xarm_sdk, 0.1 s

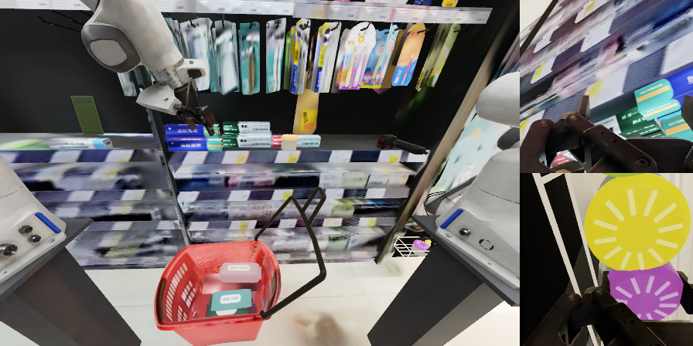R 303 -934 -534, 8 22 -97, -98 17 -4, 62. L 280 182 115, 40 -19 -90, 54 84 7, 88. Camera -306 2 268, 88 -3 -48, -2 -100 1
right.set_servo_cartesian([302.6, -933.7, -533.9, -177.4, 13.3, -99.2])
right.set_gripper_position(602)
left.set_servo_cartesian([279.7, 181.7, 114.6, 175.6, 26.1, 145.1])
left.set_gripper_position(850)

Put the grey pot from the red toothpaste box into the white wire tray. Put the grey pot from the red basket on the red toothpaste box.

right.set_gripper_position(270)
left.set_servo_cartesian([279.8, 181.6, 114.4, 175.5, 26.1, 145.1])
left.set_gripper_position(847)
